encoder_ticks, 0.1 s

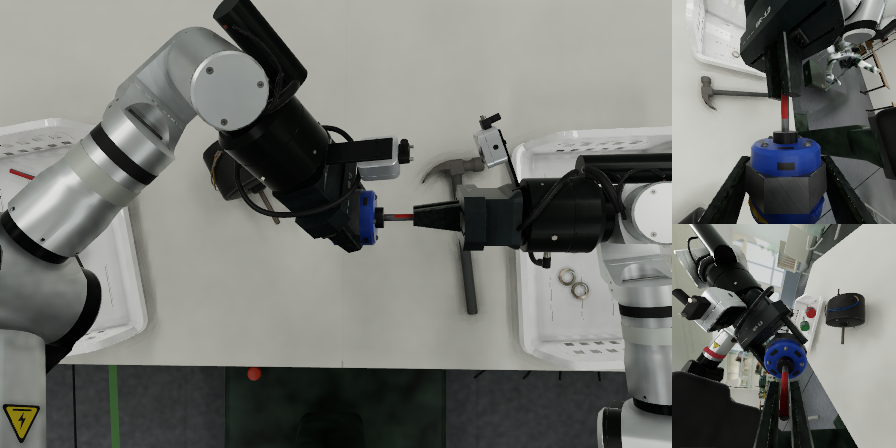R joints -27 -36 3 -86 -116 82 -104, 319 -103 305, -2 99 -15, 25 -14 -96, 9. L joints -76 35 -49 -69 109 87 130, 321 -15 296, -50 -56 -67, -83 7 56, 70. Camera 303 -3 896, 1 1 -100, 2 -100 -1
1745,1640,2080,1072,730,2986,868,9,1178,2441,1492,1265,3286,3037,3527,70

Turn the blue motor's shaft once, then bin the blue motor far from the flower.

1742,1614,2113,1075,697,2965,1144,0,1209,2491,1493,1128,3238,2963,3483,55
